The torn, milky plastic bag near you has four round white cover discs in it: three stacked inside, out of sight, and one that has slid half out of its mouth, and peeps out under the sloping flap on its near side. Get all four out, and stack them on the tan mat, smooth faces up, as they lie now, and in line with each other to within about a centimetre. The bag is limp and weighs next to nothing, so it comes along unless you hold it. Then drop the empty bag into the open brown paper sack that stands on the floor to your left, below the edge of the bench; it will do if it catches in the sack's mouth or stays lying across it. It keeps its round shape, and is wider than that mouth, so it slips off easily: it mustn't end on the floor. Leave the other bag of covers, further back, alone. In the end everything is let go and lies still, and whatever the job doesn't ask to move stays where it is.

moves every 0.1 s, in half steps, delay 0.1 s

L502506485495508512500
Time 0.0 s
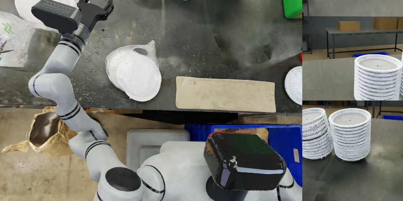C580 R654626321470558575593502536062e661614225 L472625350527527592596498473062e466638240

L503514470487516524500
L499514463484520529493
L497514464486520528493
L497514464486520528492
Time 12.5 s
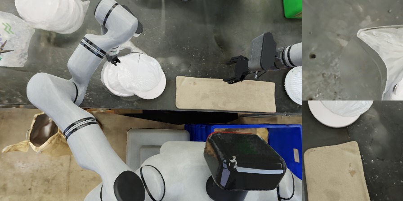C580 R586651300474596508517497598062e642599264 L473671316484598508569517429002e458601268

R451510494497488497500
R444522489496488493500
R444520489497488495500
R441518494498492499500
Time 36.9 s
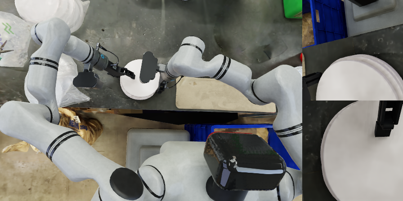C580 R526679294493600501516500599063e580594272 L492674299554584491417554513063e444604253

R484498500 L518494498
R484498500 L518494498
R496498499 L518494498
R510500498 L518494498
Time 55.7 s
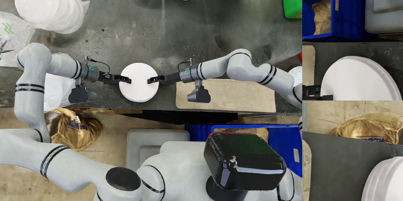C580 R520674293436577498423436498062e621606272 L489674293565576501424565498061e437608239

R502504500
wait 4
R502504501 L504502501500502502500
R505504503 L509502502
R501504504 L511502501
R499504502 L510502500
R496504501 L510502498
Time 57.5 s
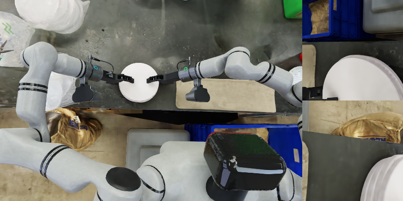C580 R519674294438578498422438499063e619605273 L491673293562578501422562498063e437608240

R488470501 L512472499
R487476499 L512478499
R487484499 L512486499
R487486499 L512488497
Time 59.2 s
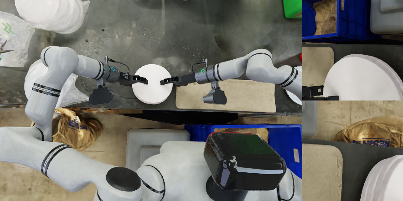C580 R535671291438578499422438499063e635603267 L507670291563578501422563498063e438609241

R548484494 L572492491
R552490493 L574490490502504493500
R550490494 L574490492502504493500e521524518
R556488492 L580490491
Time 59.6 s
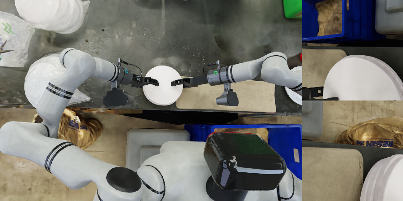C580 R545671290437578499422437498063e642603262 L517670290562578501422562498063e440611243

R558490492 L582490490
R558488492e539506457 L580488491
R560488491e538506456 L582488490
R555492491 L580488489
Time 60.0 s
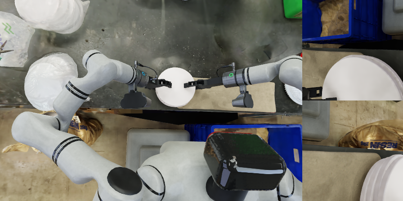C580 R559670289437578499422437498063e651603254 L531670288562578501422562498063e445615248

R555492491 L580488491
R559490490 L582488490
R548492492 L570488491
R540492494 L562488493
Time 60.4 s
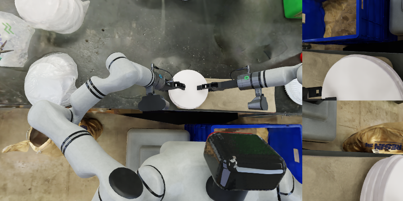C580 R572670287437578499422437498063e658602246 L544670287562578501422562498063e452617254

R534490496 L556488492
R530492495 L551486491
R518492498 L542488494e528514512
R512492499 L536488495e525514508
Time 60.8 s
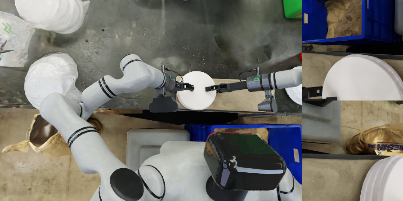C580 R580670286437578499422437498063e661601241 L553670286563578501422563499063e457618258

R508490498 L531490492
R506490499 L529490493
R504490499 L527490493
R502488500 L525490494
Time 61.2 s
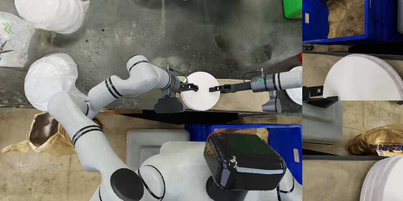C580 R584671285437578499422437499063e662601239 L557670285563578501422563499063e460620259

R504488499 L526490496
R504490499e502508491 L528490495
R498492500e499510494 L522490497
R492494500 L514490497
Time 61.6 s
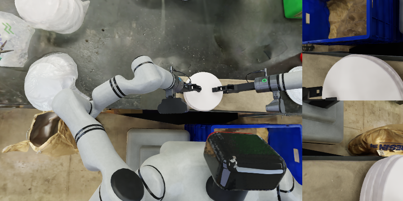C580 R587670285437578499422437499063e662601238 L559670285563578501422563499063e462620260

R490492500 L512490497
R490492500 L512490497
R490492500 L512490497
R488492501 L512490497
R487492499 L512490497
R489492499 L512490497
R490498500 L512496497
R488504501 L512502497
R488508501 L510506498
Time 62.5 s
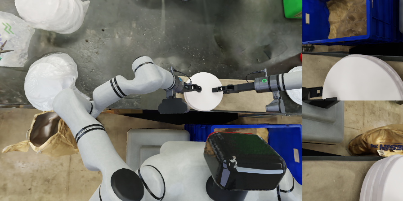C580 R587671285437578499422437499063e662602238 L560671285563578501422563500063e462621260

R488508501 L512506497
R492506500 L508504498
R498504500 L503500497
R504500501 L495498497
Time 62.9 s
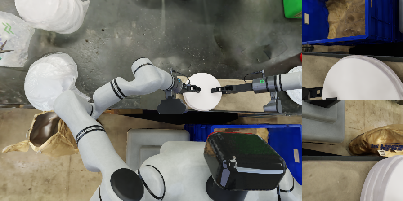C580 R587673285437577499423437498063e662603238 L560673285563578501422563500063e462622259

R511500501 L489498497
R519494502 L481494490
R525486500 L475488490
R525474500 L477484473
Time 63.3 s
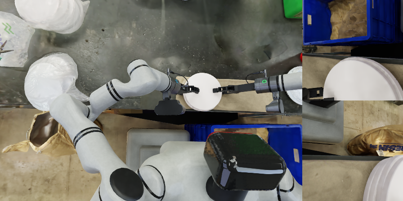C580 R589673285435576499424435498062e662603237 L558672284565576501424565500063e460622257

R525468502 L480482460
R519474502 L492488459
R513484501 L503494468
R506492501 L510496475
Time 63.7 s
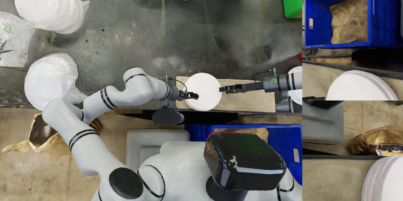C580 R593668285435576499424435499062e664600236 L556669276565576501424565499063e456622254

R502496501 L512498481
L512498491
L512500499
L511500503
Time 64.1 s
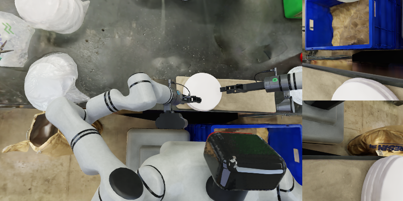C580 R594667285435576499424435499062e664600236 L559668273565576501424565500063e458622255

L509500502
L502500500
L495498495
L480494495
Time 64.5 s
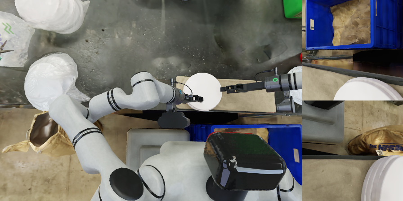C580 R594667285436576499424436499062e664599236 L560668274565576501424565500063e459622256

L468492496
L467492516
L474492529
L479492532
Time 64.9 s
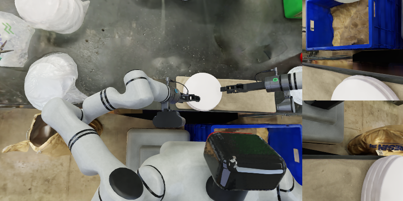C580 R594667285436576499424436499062e664599236 L556666275565576501424565500063e456621255

L483494523
L489496513
L490496511
L491496513
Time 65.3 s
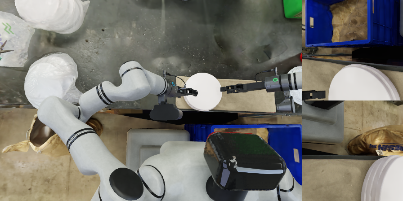C580 R594667285436576499424436499062e664599236 L553665280565576501424565500063e455618256

L489496515
L490496511
L491496513
L491498513
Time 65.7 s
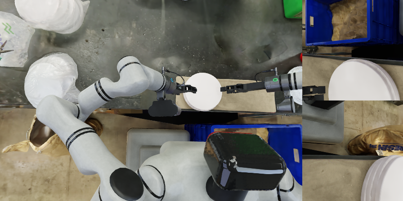C580 R594667285436576499424436499062e664599236 L552664283565576501424565500063e455617257

L492498508
L495498503
hold
hold
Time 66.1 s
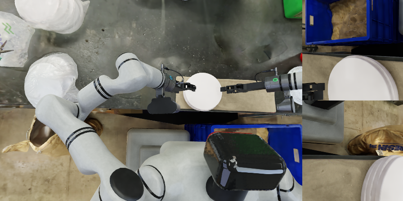C580 R594667285436576499424436499062e664599236 L552664284565576501424565500063e455617257

hold
hold
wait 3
R523482501 L472488503
R543464500 L446476507
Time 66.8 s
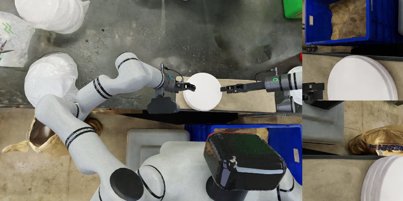C580 R595665285435576499424435498062e664598235 L550662285565576500424565500063e453616256

R554460503 L433478510
R554460501 L431478511
R554460501 L430476509
R553460499 L432476508
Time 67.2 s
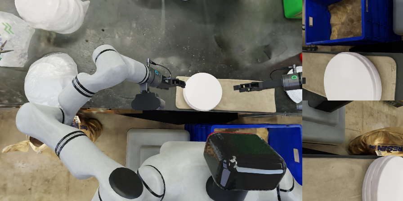C580 R604658285435576499424435498062e666593234 L538657287565576501424565501063e447612252

R546464501 L432482508499498504500
R540468503 L428484507499496504500
R535470502 L430484507499496504500
R527478502 L429492505500496508500
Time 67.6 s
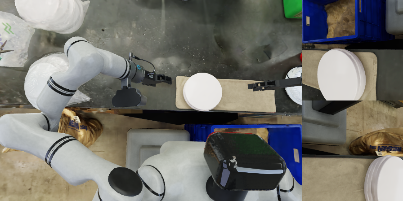C580 R614650285435576499424435498062e666588234 L522652289563578502422563500063e441606247

R519486502 L427496506502496510500e482488476
R515490501 L427500506502496510500e484492475
R509494502 L429504503502496510500
R504498501 L427504504502494510500
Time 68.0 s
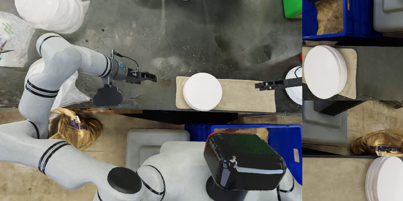C580 R617647285436576499424436498062e666587234 L508651290558581505418558500063e437603242

L427504504503494512500
L427504504503494512494
L425504504503494512494
L425504504501494512495
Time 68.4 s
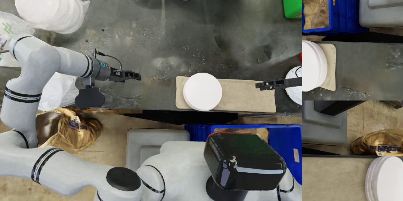C580 R617647285436576499424436498062e666586234 L493652291551585509414552499059e434599237

L425504504503496512500
L425504506503496512500
L425506504503494512500
L425504504503494514495
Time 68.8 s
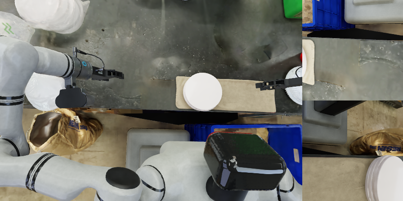C580 R617647285436576499424436498062e666587234 L480652292545588512411546498058e432596234

L424504502503494514495
L427502504503494512500e497498486
L424504502503494512500e497500488
L429506503502494510500
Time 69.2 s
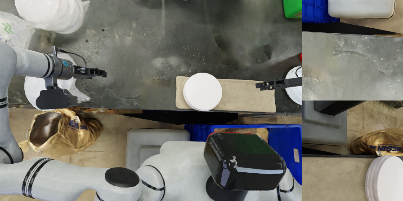C580 R617647285436576499424436498062e666587234 L465652294537592516407538497054e431594231

L427506504502494510500
L425504504503494512494
L424502502503494514494
L431502505503496512500
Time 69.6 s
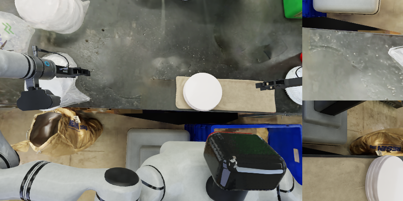C580 R618647285436576499424436498062e666587234 L450653294529594520405531495051e430592229

L457502502501496506500
L466502502501496506500
L462502503503498505500
L462502503501496506500
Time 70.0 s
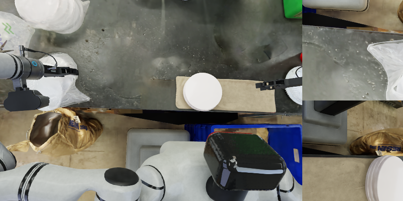C580 R618647285436576499424436498062e666587234 L440653295524595522404526494049e430591228

L469502501501496506500
L476500502
L480502501
L482502502501498504500
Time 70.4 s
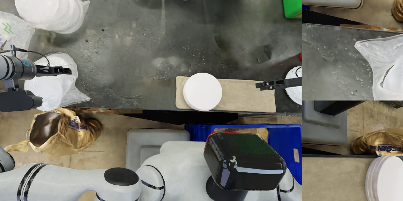C580 R618647285436576499424436498062e666587234 L435653295521595523403524493049e429590227

L484502502
L482502500
L482502500501498504500
L488500501
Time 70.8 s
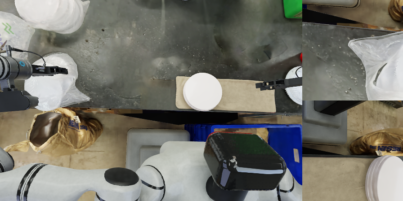C580 R618647285436576499424436498062e666587234 L432653296520595524403522493049e429590227

L492500500
L494502499
L498502500
hold
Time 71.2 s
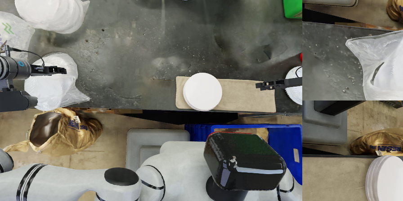C580 R618647285436576499424436498062e666587234 L431653296519595524403521492049e429590227

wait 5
L516524504
L533548510
L542560510
L536558512
L527550510
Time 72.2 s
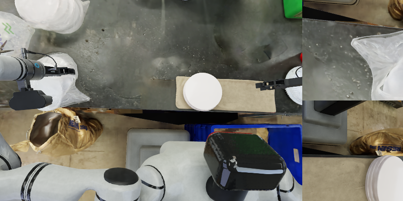C580 R618647285436576499424436498062e666587234 L437662298518595524402520492049e430595227

L521540509
L516530508
L512526507
L508522506
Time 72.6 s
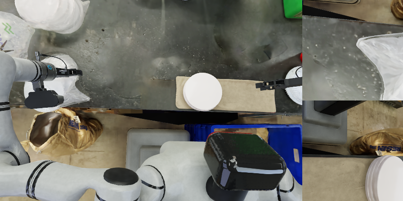C580 R618647285436576499424436498062e666587234 L440670300518595524402521492049e431600228

L505518505
L506516507
L506514507
L505510505
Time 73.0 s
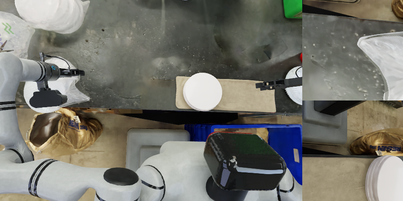C580 R618647285436576499424436498062e666587234 L441673300518595524402521492049e432602228

L505512503
L505514503
L502510501500502500460
L500506498498500500460
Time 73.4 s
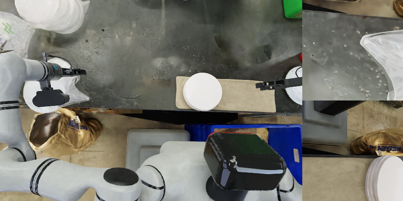C580 R618647285436576499424436498062e666587234 L442675301518595525403521492043e432603229

L502502500500500500465
L502500500500500500483
hold
hold
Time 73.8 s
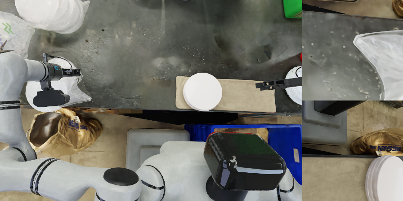C580 R618647285436576499424436498062e666587234 L442676301518595524402521492002e432603229

hold
hold
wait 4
L496458493499508502500
L490416484497514505500
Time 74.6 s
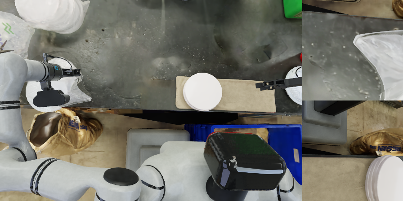C580 R618647285436576499424436498062e666587234 L442675300518595524402521493002e432602229

L482392486498516509500
L482394484498518509500
L482396484498518509500
L482400484498514509500
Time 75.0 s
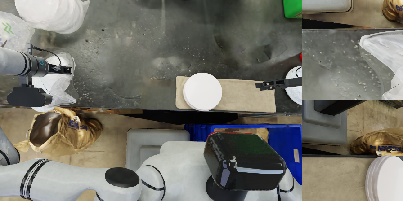C580 R618647285436576499424436498062e666587234 L439655297517597519401516504002e430591231

L487424489499510506500
L490446494501508504500
L495474497
L498490500
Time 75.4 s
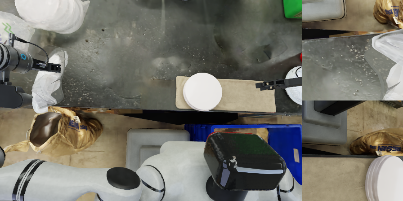C580 R618647285436576499424436498062e666587234 L437641295515597518401513511002e430582232

L500498500
hold
hold
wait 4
L488486476499508504500
